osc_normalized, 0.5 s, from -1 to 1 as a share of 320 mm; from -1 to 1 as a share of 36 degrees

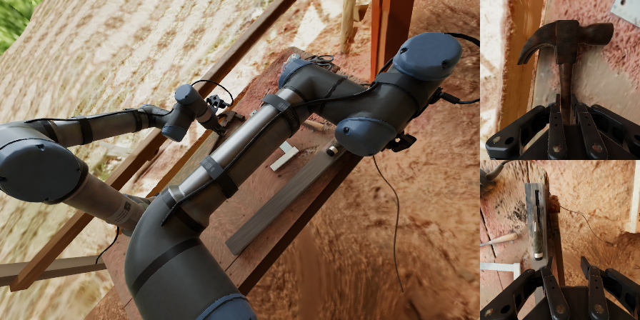R 733 -326 201, 0 0 -100, -7 -100 0, 53. L 486 211 20, -1 0 -100, 24 -97 0, 22. Camera 434 -372 818, 2 46 -89, 67 -67 -33

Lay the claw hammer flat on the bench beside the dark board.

[0.000, 0.000, 0.000, 0.000, 0.000, 0.000, -0.19, -0.042, -0.093, 0.169, -0.003, -0.003, 0.000, 0.99]
